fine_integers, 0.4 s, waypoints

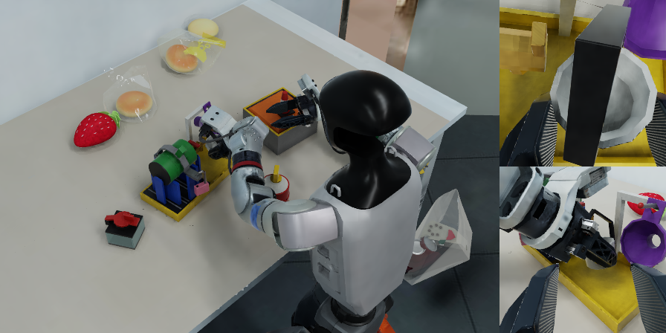R 348 -116 139, 47 88 -7, 88 -48 -2, 43. L 423 -6 58, 69 3 -73, 23 -96 18, 46. Camera -424 649 1089, 52 -47 -72, -67 -74 0
34757,-11627,13864,-16344,-9572,-15059,4339,42288,-609,5791,28129,4267,11264,4591

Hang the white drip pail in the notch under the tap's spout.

34742,-11608,13856,-16338,-9576,-15064,4362,43190,471,5441,28311,5907,11472,3542
